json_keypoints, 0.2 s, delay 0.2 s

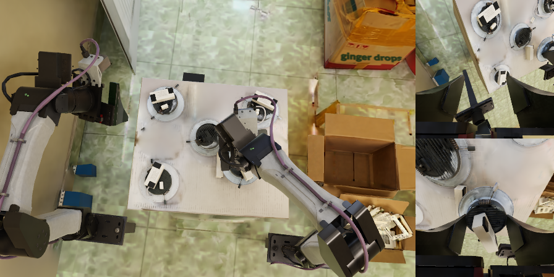R 226 -107 80, 30 3 -95, 18 -98 2, 76. L 294 249 187, 38 -42 -82, -24 -91 35, 85. Camera 31 -28 1037, 25 3 -97, 11 -99 0
{"right": {"points": [190.5, -110.9, 194.1, 217.3, -59.9, 78.5, 234.8, -153.8, 80.6]}, "left": {"points": [247.6, 299.7, 285.9, 280.9, 202.0, 205.3, 306.4, 297.0, 168.9]}}

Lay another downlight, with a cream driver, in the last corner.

{"right": {"points": [148.8, -156.8, 190.1, 190.9, -126.9, 78.5, 192.2, -180.7, 77.5]}, "left": {"points": [247.6, 299.7, 285.9, 280.8, 201.9, 205.3, 306.4, 297.1, 168.9]}}
